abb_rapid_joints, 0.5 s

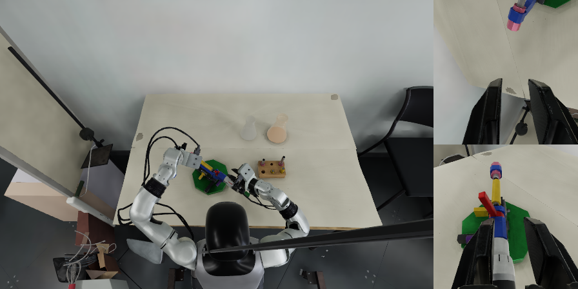R joints -40 -48 11 -31 66 57 3, 317 -31 168, 62 72 -32, 75 -66 -2, 25. L joints -120 72 -83 4 -5 17 -75, 365 168 258, 53 3 -85, -80 34 -49, 23. Camera -96 17 1053, 53 1 -85, -3 -100 -3
T_ROB_R: MoveAbsJ [-39.9,-48.3,11.4,-31.0,66.1,56.7,2.9], vmax, fine, tool0;
T_ROB_R: g_MoveTo 25.2;
T_ROB_L: MoveAbsJ [-120.2,71.7,-83.5,3.7,-5.5,17.2,-74.9], vmax, fine, tool0;
T_ROB_L: g_MoveTo 22.5;

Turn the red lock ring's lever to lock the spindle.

T_ROB_R: MoveAbsJ [-49.9,-43.6,21.1,-34.2,62.6,64.4,-8.5], vmax, fine, tool0;
T_ROB_R: g_MoveTo 24.5;
T_ROB_L: MoveAbsJ [-120.2,71.9,-84.0,3.8,-5.8,17.1,-74.7], vmax, fine, tool0;
T_ROB_L: g_MoveTo 24.0;
